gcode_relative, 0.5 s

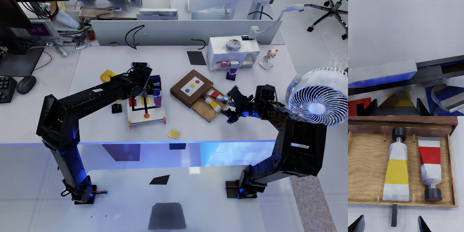R 330 -274 61, 49 49 -72, 70 -71 0, 49. L 429 96 98, 62 -3 -78, -4 -100 0, 36. Camera -121 -16 832, 48 -2 -88, -3 -100 1

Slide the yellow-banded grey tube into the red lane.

T1 G91 G1 X0.0 Y0.0 Z0.0 A0.0 B0.0 C0.0 S49.9
T2 G91 G1 X-38.7 Y-3.6 Z1.2 A0.1 B0.3 C6.5 S24.4
